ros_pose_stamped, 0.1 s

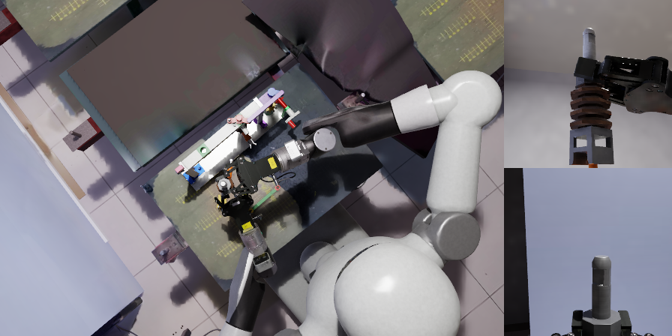R 398 88 343, 25 93 26, 97 -26 0, 28. L 392 90 212, 84 -22 50, -26 -97 0, 14. Camera 329 67 1302, 6 -5 -100, -63 -77 0
right_pose: {position: {x: 0.3977, y: 0.0876, z: 0.3428}, orientation: {x: -0.484, y: -0.370, z: -0.628, w: 0.483}}
right_gripper: {position: 0.0279}
left_pose: {position: {x: 0.3921, y: 0.0904, z: 0.2120}, orientation: {x: 0.497, y: -0.064, z: 0.858, w: 0.113}}
left_gripper: {position: 0.0137}

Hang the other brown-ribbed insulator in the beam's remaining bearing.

right_pose: {position: {x: 0.3957, y: 0.0880, z: 0.3395}, orientation: {x: -0.484, y: -0.370, z: -0.628, w: 0.484}}
right_gripper: {position: 0.0000}
left_pose: {position: {x: 0.3921, y: 0.0904, z: 0.2120}, orientation: {x: 0.497, y: -0.064, z: 0.858, w: 0.114}}
left_gripper: {position: 0.0000}
